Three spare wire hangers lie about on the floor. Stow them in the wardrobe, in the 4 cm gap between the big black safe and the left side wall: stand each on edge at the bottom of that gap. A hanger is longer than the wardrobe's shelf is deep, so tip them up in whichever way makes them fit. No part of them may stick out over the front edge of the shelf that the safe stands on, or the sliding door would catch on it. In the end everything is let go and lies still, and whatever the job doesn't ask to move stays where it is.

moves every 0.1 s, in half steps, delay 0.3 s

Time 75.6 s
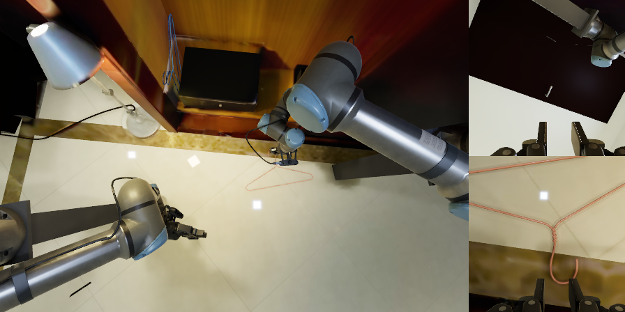C581 R563795298501600494400500495026 L473737205595469496474415546026

R500530500
R500514500
hold
hold
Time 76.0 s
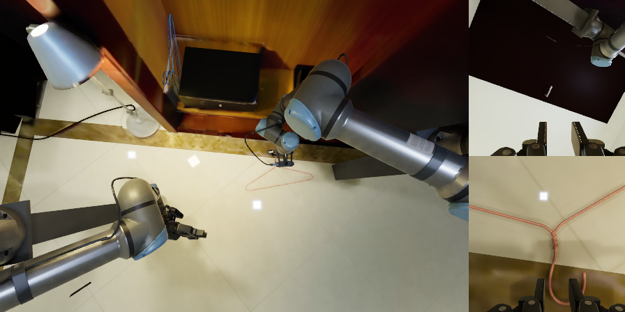C581 R562812298501600493400500495026 L473737205595469496474415546026

hold
hold
R500520500500498502486
R500542500500498502486
R500556500500500500487
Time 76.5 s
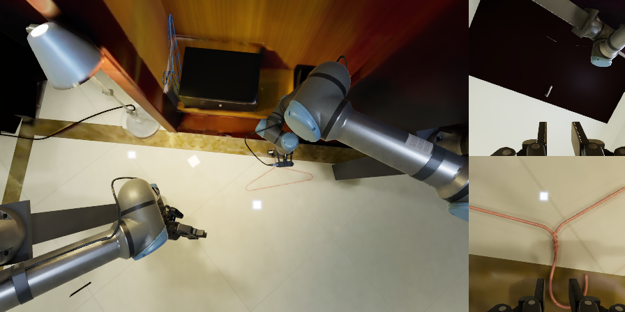C581 R563813298501600493400500495026 L473737205595469496474415546026

R500552498
R500538498
R503526496
R502514498
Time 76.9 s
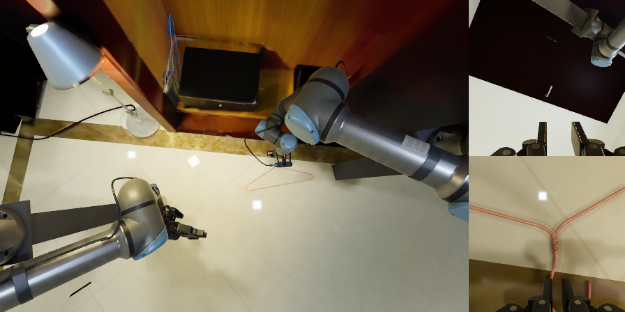C581 R562820298500600493400500494012 L473737205595469496474415546026

R502510498
R502506500
R502504500
hold
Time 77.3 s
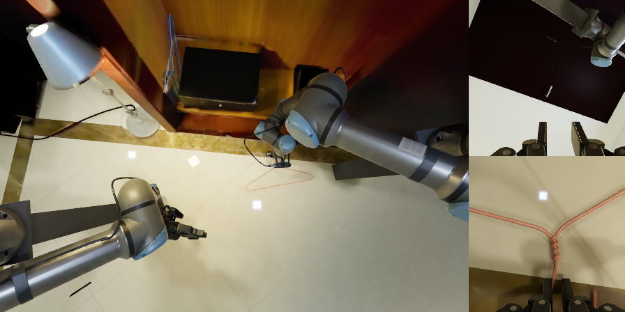C581 R562824298500600493400500495012 L473737205595469496474415546026

hold
R502502498
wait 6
R500502500
hold
hold
hold
hold
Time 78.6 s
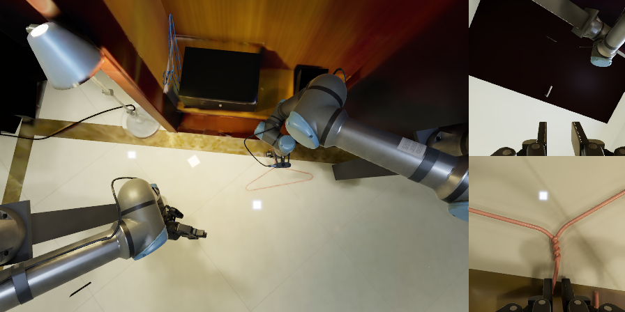C581 R562825298501600493400500495012 L473737205595469496474415546026

R500500500498500500488
R500500500498500500488
R500500500500500500489
hold
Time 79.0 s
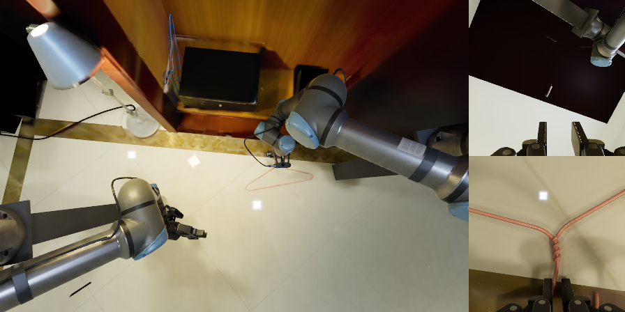C581 R562825298501600493400500495012 L473737205595469496474415546026

hold
hold
hold
hold
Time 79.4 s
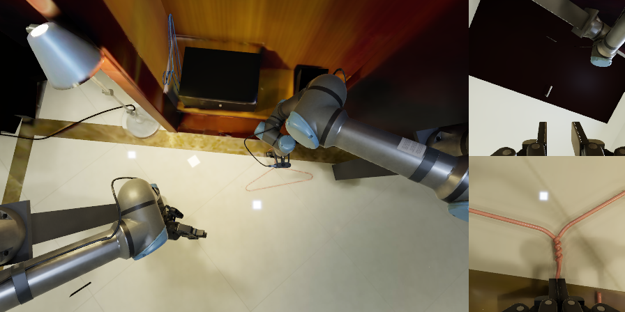C581 R563825297501600493400500495003 L473737205595469496474415546026

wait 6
R500482500
R500466500
R498442502
R498432502
R498426502
R498428502
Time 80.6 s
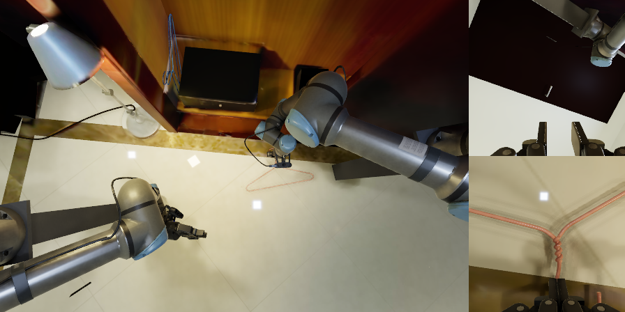C581 R563822297501600493400501495003 L473737205595469496474415546026

R496456501
R498482502
hold
hold
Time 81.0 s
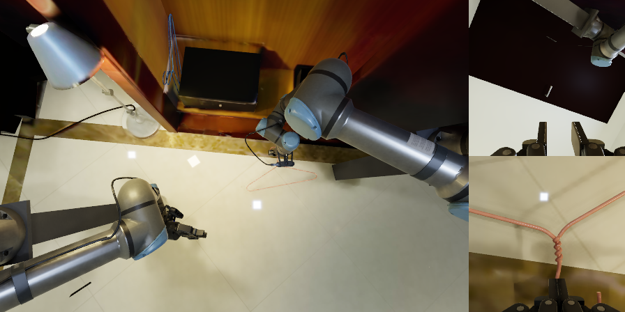C581 R563810297501600493400501495003 L473737205595469496474415546026

hold
R500478500
R498458500500498500497
R470434514509486505497
R443428528519476509497
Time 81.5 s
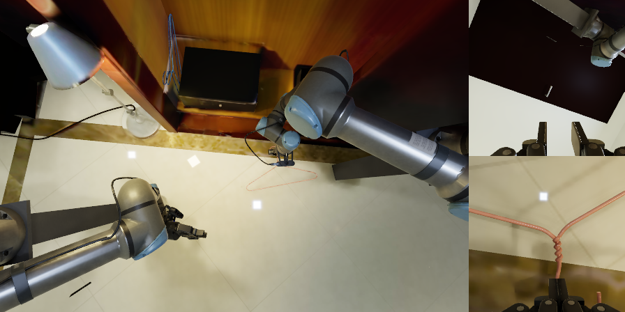C581 R562807298501600493400500495003 L473737205595469496474415546026

R413412537530464513497
R401404540535458511497
R391398538536454514497
R393400538536454514497
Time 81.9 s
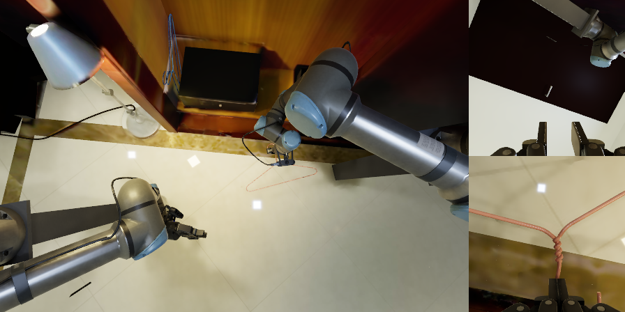C581 R556796301498600500401498485003 L473737205595469496474415546026

R393398538536456514497
R393398540539456512497
R391396540539456510497
R393394538539456510497
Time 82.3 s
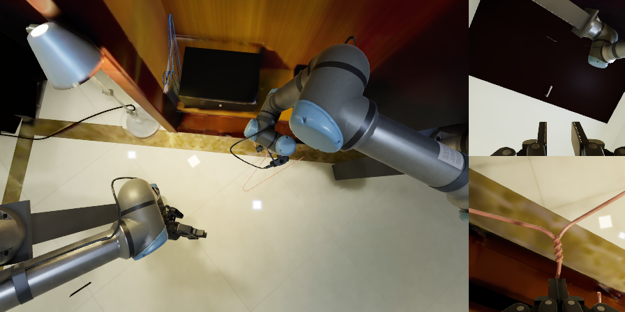C581 R537778308486597521410496457003 L473737205595469496474415546026

R392390534539458510497
R392388530539460510497
R391390528539460510497
R390394530539460510497
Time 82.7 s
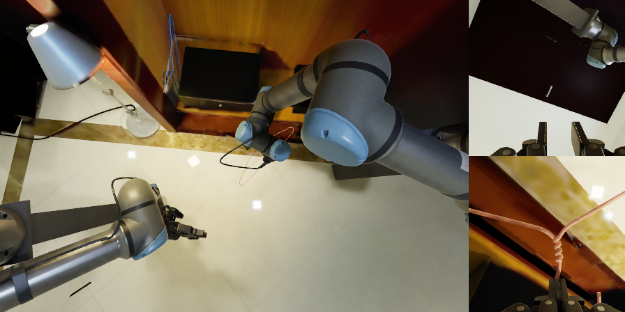C581 R520762314473589536423503436003 L473737205595469496474415546026

R385400535539458510497
R383404539539458512497
R378410542540458514497
R378414542540460518497
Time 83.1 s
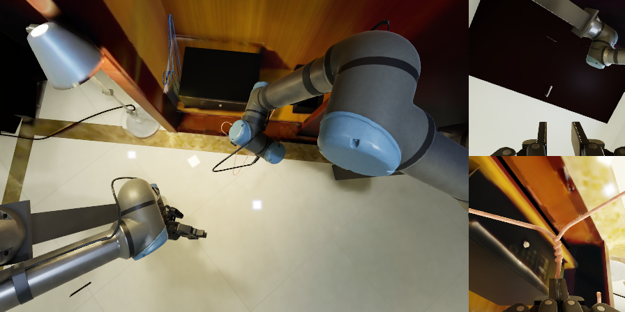C581 R500742320457577548442517420003 L473737205595469496474415546026

R381420537539460520497
R382420533539460520497
R386422533541460522497
R388422534541462522497
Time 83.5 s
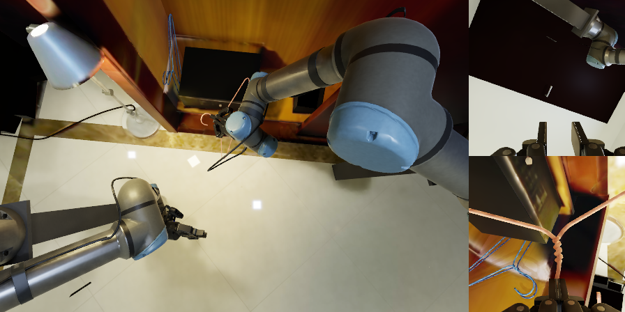C581 R476724328435557551464536414003 L473737205595469496474415546026

R399430537539462522497
R403432542539462520497
R418436550539462520497
R427436554540462518497
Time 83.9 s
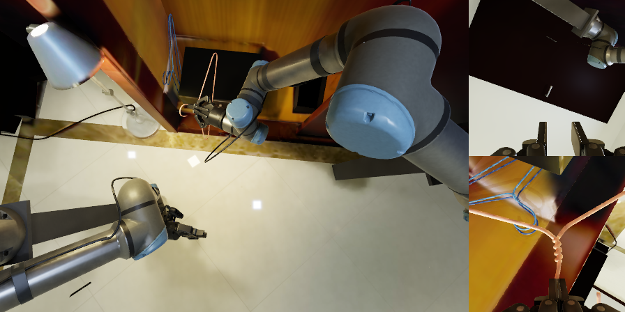C581 R455710334416534543479554418003 L473737205595469496474415546026

R450448549536468516497
R463456545532474513497
R479472531523482510497
R486478526517486507497
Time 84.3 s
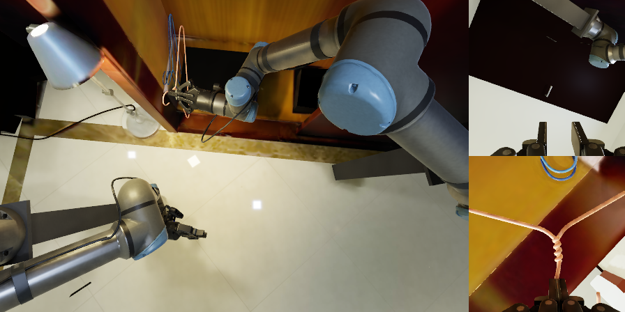C581 R440698343405513527490571431003 L473737205595469496474415546026

R494490511508492503497
R497496506
hold
hold
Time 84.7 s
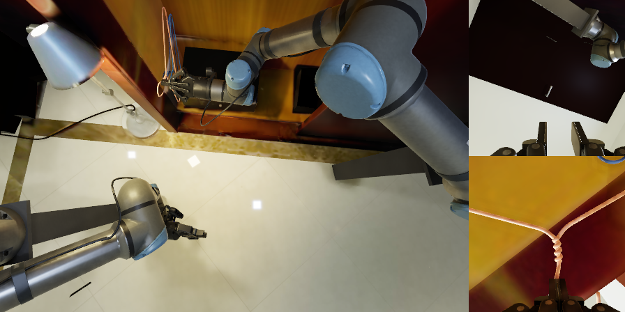C581 R436692348402504517493580440003 L473737205595469496474415546026

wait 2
R489508519
R477514535
R474528551
R480536554
R491548549
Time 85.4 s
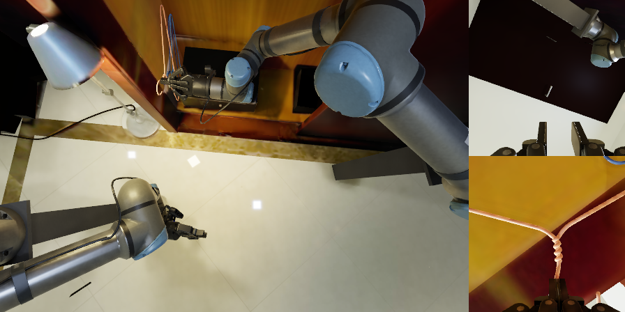C581 R434693350401504516494580441003 L473737205595469496474415546026

R500554542
R505560533
R505562533
R504562529
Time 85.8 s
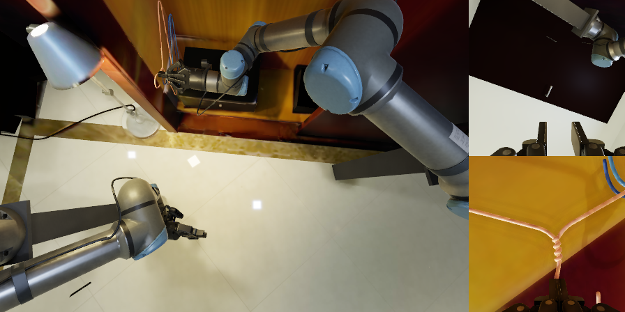C581 R431699359401504516493580441003 L473737205595469496474415546026

R504562529
R506562527
R508564528
R508564526502498502497
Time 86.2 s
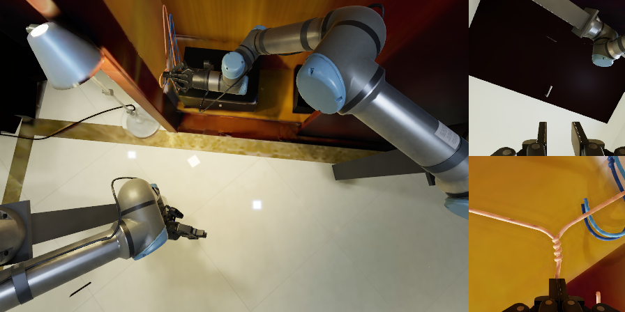C581 R432711365401504516493580441003 L473737205595469496474415546026

R509564524
R507556521
R505548519
R502534514
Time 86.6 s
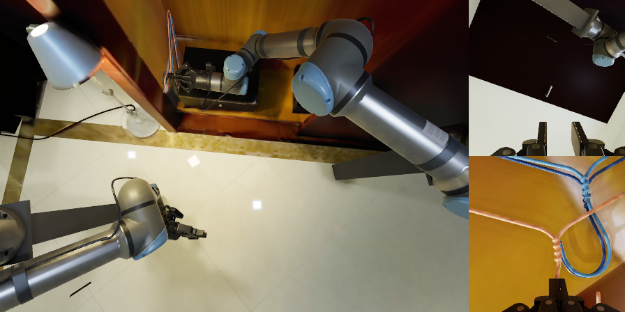C581 R433722370401503516493581441003 L473737205595469496474415546026

R502526510
R501520508
R500520510
R499520510
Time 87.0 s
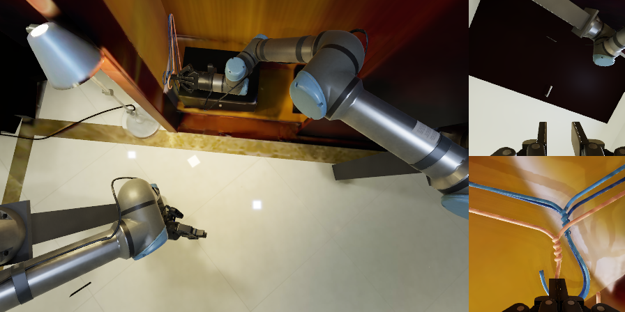C581 R433730373401503515493581441003 L473737205595469496474415546026

R499518510
R499510506
R500504502
hold
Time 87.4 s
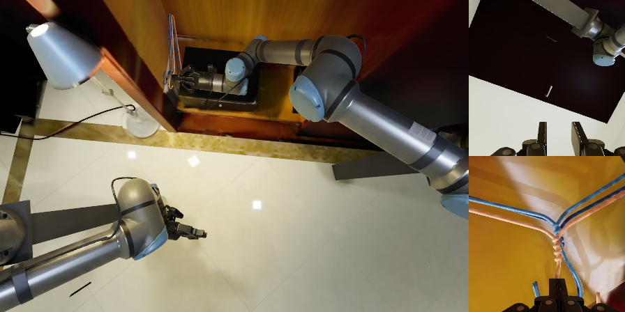C581 R433734375401503515493581441003 L473737205595469496474415546026

hold
hold
R500500500500500498515
R500500500500500498515
R500498502500500500514
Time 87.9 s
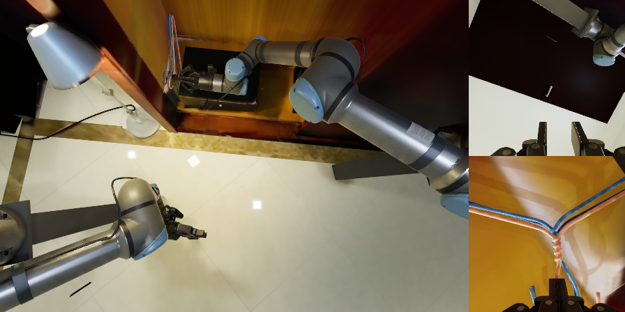C581 R433735375401503515493581441003 L473737205595469496474415546026

R500496502
R500496502
hold
hold
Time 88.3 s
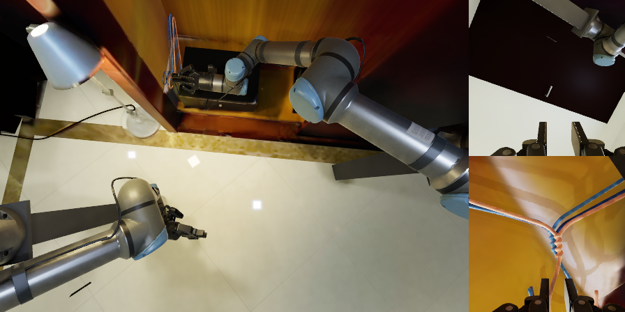C581 R433735375401503515494581441018 L473737205595469496474415546026

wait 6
R514500498
R527498496
R537494494
R538492492
R543484482500500500509
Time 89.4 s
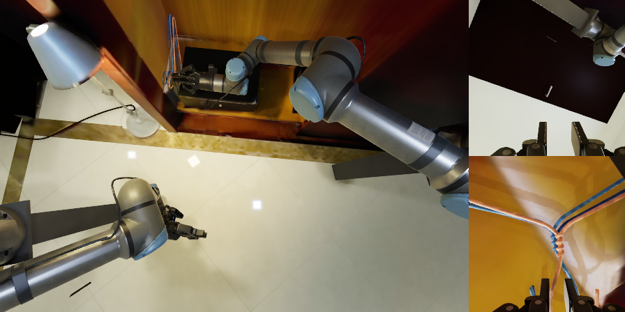C581 R435735375401503515493581441017 L473737205595469496474415546026

R550478475500500500509
R538466449499510496509
R523460429499518492500
R496466406499532482500
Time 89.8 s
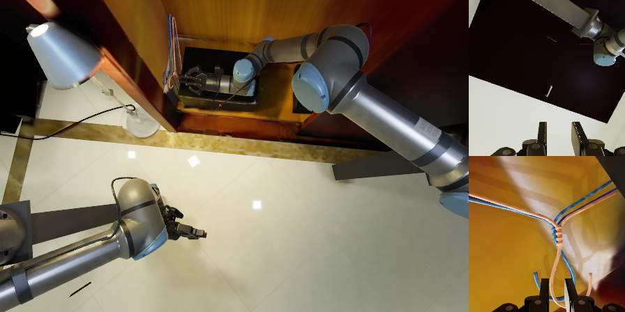C581 R441734373401503515494581441018 L473737205595469496474415546026

R482476404500538474500
R492470416496536461500
R514454431493528454500
R544436448489522450500
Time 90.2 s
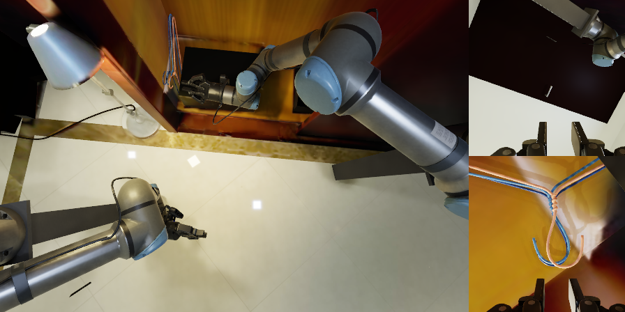C581 R446727359405511529492581441026 L473737205595469496474415546026

R558432450490518448500
R574424454489516450500
R576420451491516452500
R576426463490512460500
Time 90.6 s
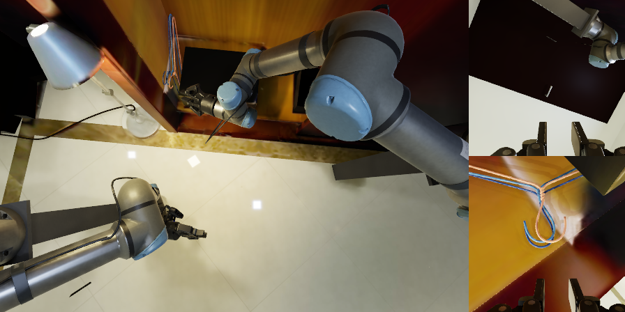C581 R450719347419539544504578438026 L473737205595469496474415546026

R570436476491506466500
R556452490491502476500
R543462498492500485500
R522482501495500493500
